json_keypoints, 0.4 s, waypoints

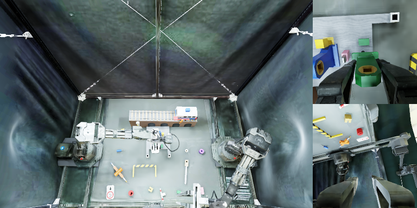R -272 -105 233, 4 89 -46, -97 15 20, 23. L 38 -5 81, 1 -25 -97, -100 -1 -1, 30. Camera -228 7 1228, 44 0 -90, 0 -100 0
{"right": {"points": [-276.7, -211.6, 288.6, -251.3, -108.4, 229.0, -292.5, -102.1, 237.5]}, "left": {"points": [37.4, 25.1, 197.1, 13.6, -5.2, 80.8, 63.4, -4.6, 81.1]}}

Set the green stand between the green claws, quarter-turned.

{"right": {"points": [-276.5, -211.6, 288.6, -250.9, -108.4, 228.8, -293.0, -102.0, 237.7]}, "left": {"points": [42.3, 24.7, 184.7, 25.1, -5.3, 68.3, 61.9, -4.7, 68.5]}}
